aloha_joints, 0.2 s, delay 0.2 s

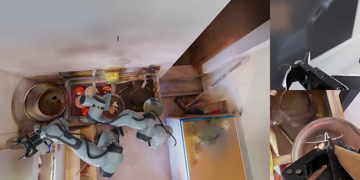R joints 39 26 24 -67 -19 66 -17, 354 169 375, -10 -45 -89, -97 25 -2, 11. L joints 66 -35 -7 -139 112 113 -110, 78 768 673, -52 81 29, -83 -56 7, 87. Camera 267 -11 1568, 16 -5 -99, -11 -99 3
[1.156, -0.619, -0.121, -2.425, 1.947, 1.971, -1.922, 1.00, 0.684, 0.462, 0.427, -1.178, -0.337, 1.159, -0.299, 0.13]

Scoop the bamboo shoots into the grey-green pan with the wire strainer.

[1.156, -0.620, -0.121, -2.426, 1.947, 1.971, -1.922, 1.00, 0.704, 0.498, 0.428, -1.138, -0.336, 1.164, -0.270, 0.00]
